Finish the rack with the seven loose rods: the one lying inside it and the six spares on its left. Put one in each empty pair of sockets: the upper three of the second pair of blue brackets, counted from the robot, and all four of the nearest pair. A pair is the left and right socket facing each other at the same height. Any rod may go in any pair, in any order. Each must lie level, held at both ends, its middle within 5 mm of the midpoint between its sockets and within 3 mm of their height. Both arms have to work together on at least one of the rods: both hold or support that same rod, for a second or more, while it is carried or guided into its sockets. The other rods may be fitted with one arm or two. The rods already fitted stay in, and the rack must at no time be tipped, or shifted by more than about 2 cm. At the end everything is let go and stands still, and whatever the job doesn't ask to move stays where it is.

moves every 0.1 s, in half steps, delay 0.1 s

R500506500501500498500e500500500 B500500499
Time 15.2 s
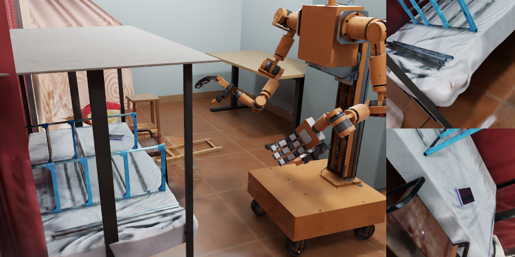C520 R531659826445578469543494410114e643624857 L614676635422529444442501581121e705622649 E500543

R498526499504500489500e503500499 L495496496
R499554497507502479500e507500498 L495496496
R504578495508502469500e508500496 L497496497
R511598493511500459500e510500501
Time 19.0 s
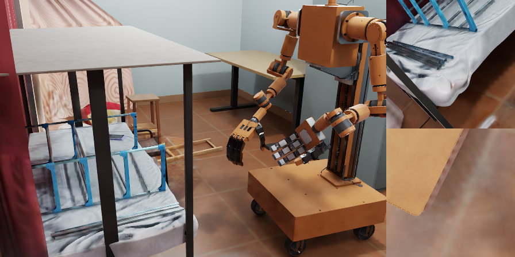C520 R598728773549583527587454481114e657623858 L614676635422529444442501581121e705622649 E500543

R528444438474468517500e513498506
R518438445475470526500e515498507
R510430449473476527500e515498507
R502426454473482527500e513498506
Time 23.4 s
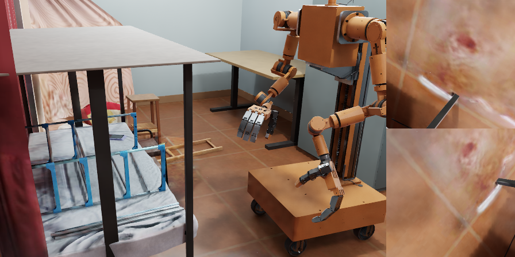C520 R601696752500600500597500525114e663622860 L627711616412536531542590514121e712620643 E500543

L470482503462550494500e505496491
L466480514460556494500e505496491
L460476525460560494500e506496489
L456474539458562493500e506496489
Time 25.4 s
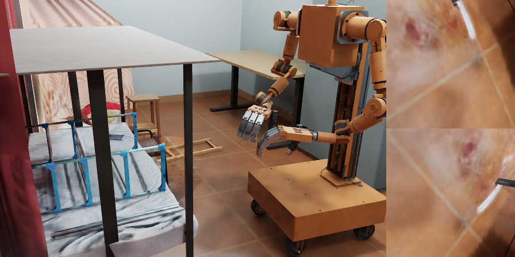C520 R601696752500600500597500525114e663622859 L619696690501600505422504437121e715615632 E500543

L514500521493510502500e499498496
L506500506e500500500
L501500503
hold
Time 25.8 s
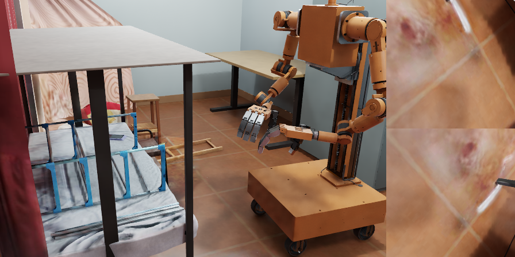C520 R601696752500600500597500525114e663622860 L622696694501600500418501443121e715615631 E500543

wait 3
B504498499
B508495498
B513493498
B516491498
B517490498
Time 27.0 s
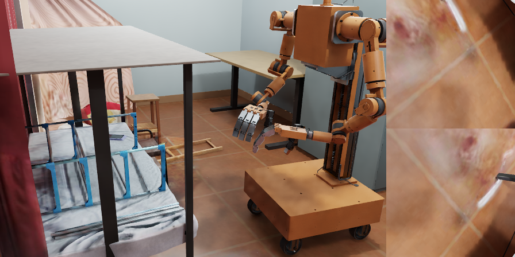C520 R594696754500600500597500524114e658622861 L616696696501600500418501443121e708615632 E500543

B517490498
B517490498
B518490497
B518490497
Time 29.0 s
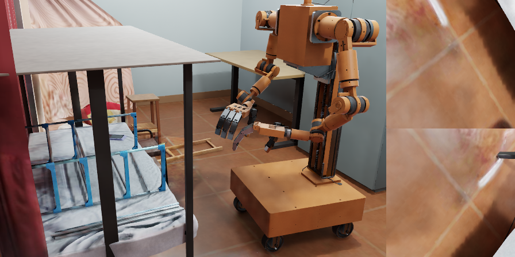C520 R570696761500600500598500522114e636622867 L591696703501600500416501445121e682615637 E500543

B517490498
B517490498
B518490497
B518490497
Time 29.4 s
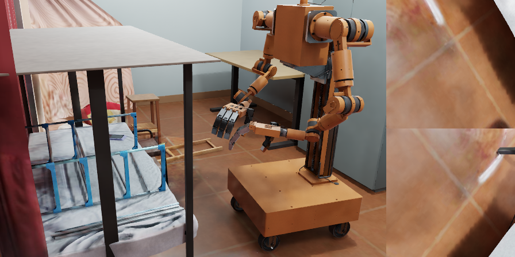C520 R566696763500600500598500522114e632622869 L586696704501600500416501445121e677615639 E500543

B518490497
B517490497
B517490498
B517490498
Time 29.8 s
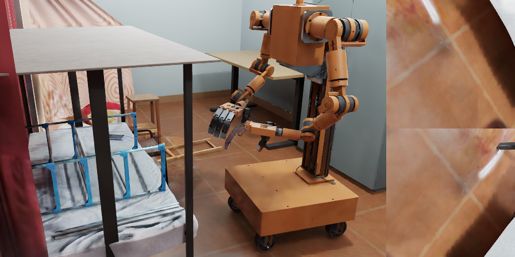C520 R561696764500600500598500521114e627622870 L580696706501600500416501446121e671615640 E500543

B517491498
B517491497
B517490497
B517490497
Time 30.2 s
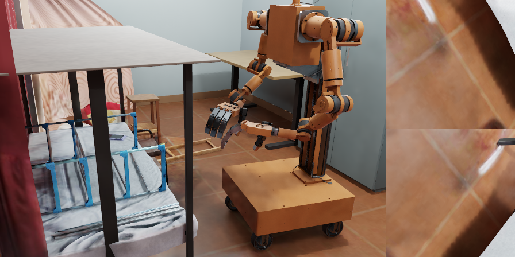C520 R556696766500600500598500521114e623622871 L576696707501600500416501446121e666615641 E500543

B518490497
B518490498
B518490498
B517490498
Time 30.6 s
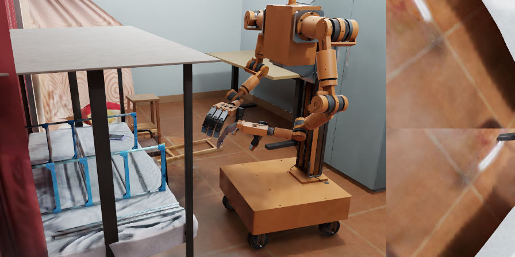C520 R551696767500600500598500520114e619622872 L571696708501600500415501447121e661615642 E500543

B517490497
B517490497
B517490497
B517490498
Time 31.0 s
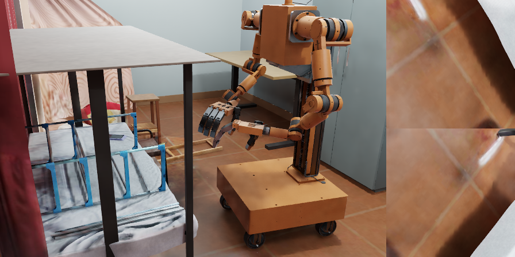C520 R547696769500600500598500520114e614622874 L566696710501600500415501447121e656615643 E500543

B517490498
B517490498
B517490497
B518490497
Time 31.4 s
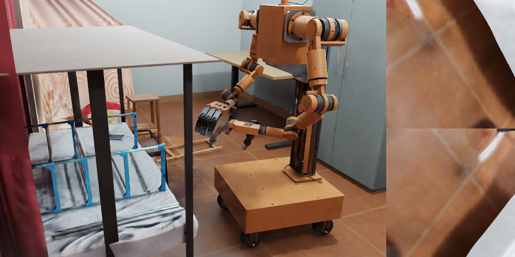C520 R542696771500600500598500520114e610622875 L561696712501600500415501447121e650615644 E500543

B518490497
B518491498
B517491498
B517490498
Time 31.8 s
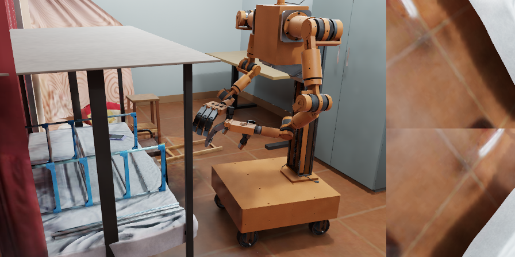C520 R537696772500600500598500519114e606622877 L556696713501600500415501448121e645615646 E500543

B517490497
B517490497
B517490497
B517490497
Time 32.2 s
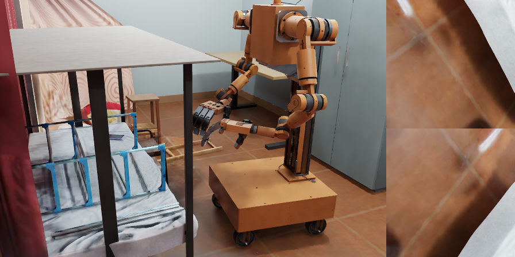C520 R533696774500600500598500519114e602622878 L551696715501600500415501448121e640615647 E500543

B517490498
B518490498
B518490498
B518490497
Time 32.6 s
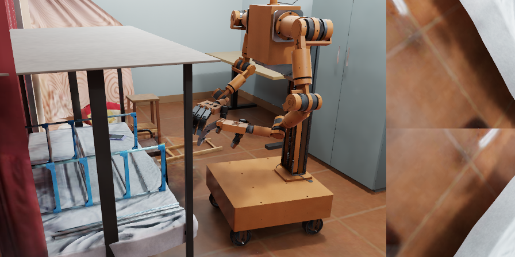C520 R528696776500600500598500518114e597622879 L546696716501600500414501448121e635615648 E500543

B517490497
B517490497
B517490497
B517490498
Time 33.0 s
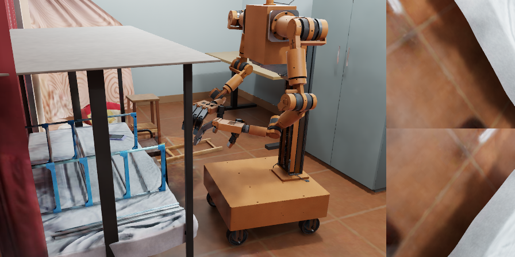C520 R523696778500600500598500518114e593622881 L541696718501600500414501449121e629615649 E500543

B517490498
B517491498
B518491497
B518491497
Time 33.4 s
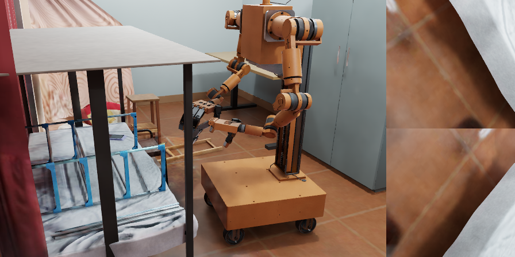C520 R519696779500600500598500518114e589622882 L536696720501600500414501449121e624615651 E500543

B518490497
B517490498
B517490498
B517490498
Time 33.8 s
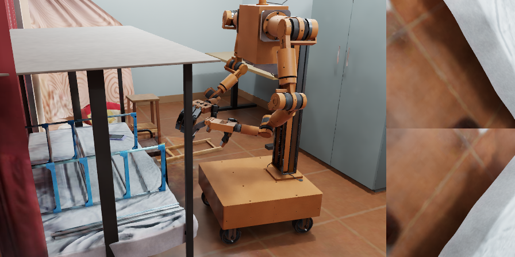C520 R514696781500600500599500517114e585622884 L531696721501600500414501449121e619615652 E500543

B517490497
B517490497
B517490497
B517490497
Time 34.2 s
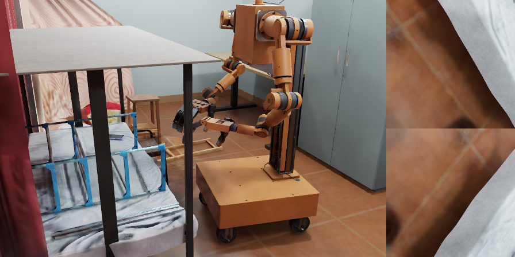C520 R509696783500600500599500517114e580622885 L526696723501600500414501450121e614615653 E500543

B518490498
B518490498
B518490498
B517490497
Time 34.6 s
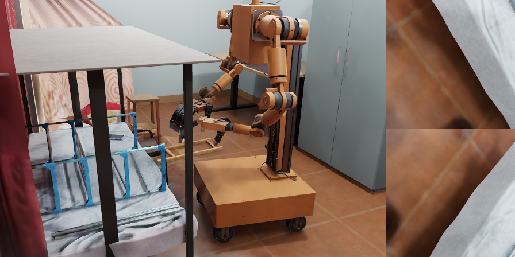C520 R504696785500600500599500516114e576622887 L521696725501600500413501450121e609615655 E500543

B517490497
B517490497
B517490497
B517491498
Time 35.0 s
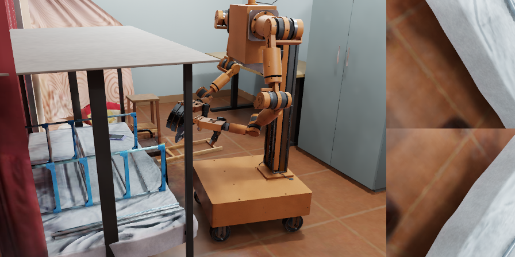C520 R500696787500600500599500516114e572622888 L516696727501600500413501450121e603615656 E500543

B517491498
B517491498
B518490497
B518490497
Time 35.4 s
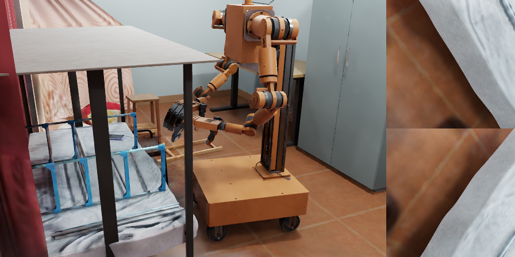C520 R495696788500600500599500516114e568622890 L512696728501600500413501451121e598615658 E500543

B518490497
B517490498
B517490498
B517490498
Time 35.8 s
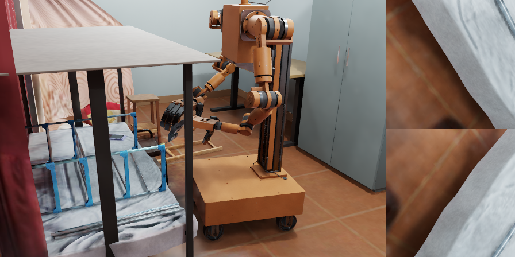C520 R491696790500600500599500515114e563622891 L507696730501600500413501451121e593615659 E500543

B517490498
B518490497
B518490497
B518490497
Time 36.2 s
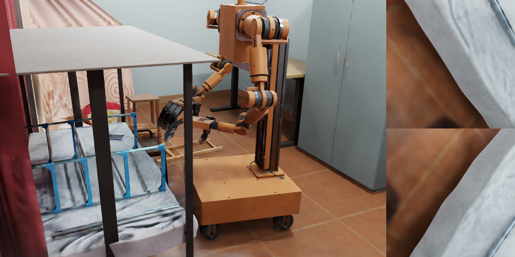C520 R486696792500600500599500515114e559622893 L502696732501600500413501451121e588615661 E500543

B517490498
B517490498
B517491498
B517491497
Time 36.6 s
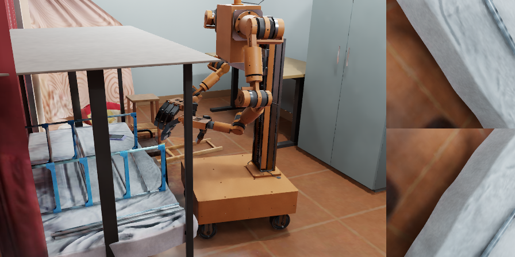C520 R481696794500600500599500514114e555622895 L497696734501600500412501452121e583615662 E500543

B517490497
B517490497
B517490497
B518490498
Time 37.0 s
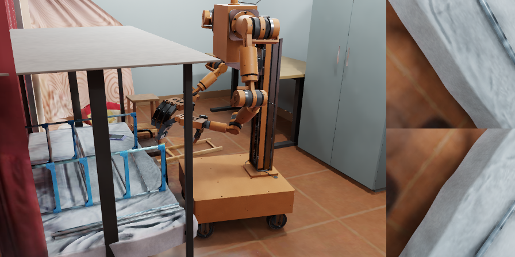C520 R477696796500600500599500514114e551622896 L492696736501600500412501452121e578615664 E500543

B518490498
B518490498
B517490497
B517490497
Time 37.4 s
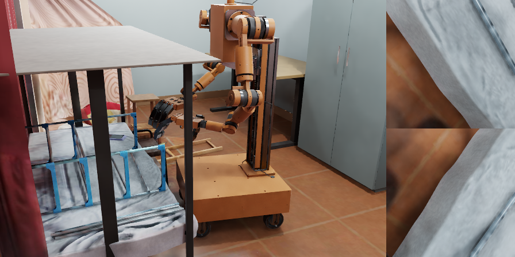C520 R472696798500600500599500514114e547622898 L487696738501600500412501453121e572615665 E500543

B517491497
B517491497
B517491498
B517490498
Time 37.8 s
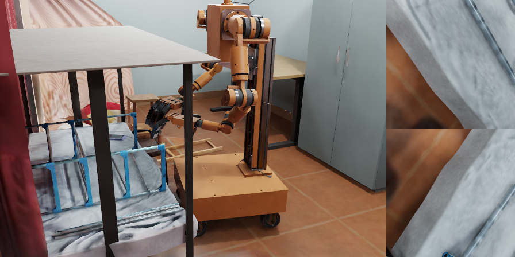C520 R468696800500600500599500513114e542622899 L482696740501600500412501453121e567615667 E500543

B518490498
B513492498
B509495499
B505497499
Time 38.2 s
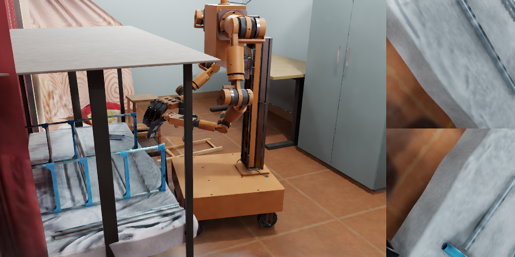C520 R463696802500600500599500513114e539622901 L478696741501600500412501453121e563615668 E500543

hold
hold
hold
hold
R497510493500500500460 L494508499500500500460
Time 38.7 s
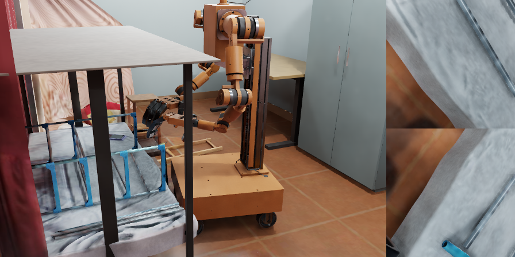C520 R463696802500600500599500513114e538623901 L477696742501600500412501453121e562615669 E500543

R494520487500500500460 L488518498500502500460
R493522484500500500466 L489524496500502500460
R491516482500500500460 L486520497500500500460
R491520484500500500505 L488520498500500500506
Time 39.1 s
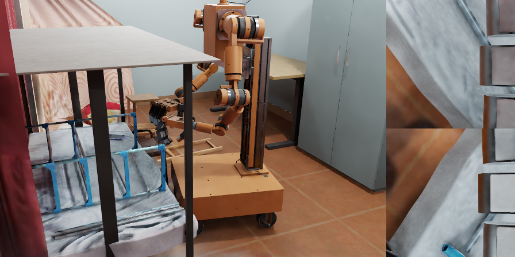C520 R462700800500600500599500513034e535623897 L475700741501600500411501454037e559616671 E500543

R492514486 L492516500500500500493
R490514486 L490516498
R489518484 L486516497
R489518484 L484518497
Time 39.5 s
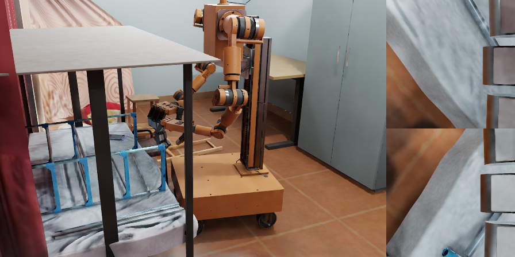C520 R460705798500600501599500513035e530623893 L473704740501600500411501454035e557617675 E500543

R489516484 L484518497
R487518481 L484518497
R490512486 L490514500
R490510486 L488512500
